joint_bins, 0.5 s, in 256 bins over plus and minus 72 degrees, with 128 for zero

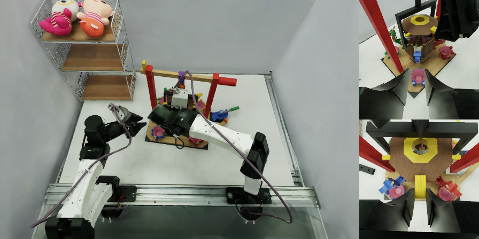R joints 63 108 103 -59 50 57, 288 23 218, 82 -9 -57, -11 -99 0, 20. L joints -1 43 29 5 51 7, 253 175 236, 61 -79 -9, -79 -61 0, 29. Camera -160 31 953, 51 -2 -86, 1 -100 3

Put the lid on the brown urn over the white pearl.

128 132 131 125 130 133 0 128 128 128 128 128 128 86
